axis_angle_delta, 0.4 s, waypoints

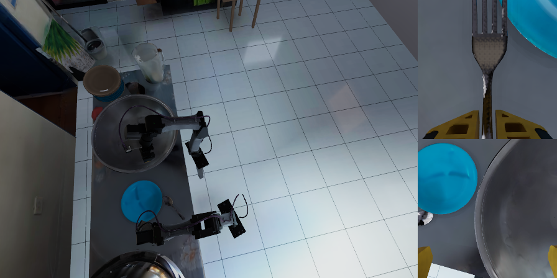R 275 -277 325, 49 0 -87, 0 -100 0, 93. L 424 88 71, 31 -18 -94, -74 -66 -12, 9. Camera 125 181 1302, -18 -34 -93, -88 47 0

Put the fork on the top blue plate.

left position: 0.4 -2.5 0.0; rotation: 0.18 0.95 -0.27 0.6; gripper: 0.0
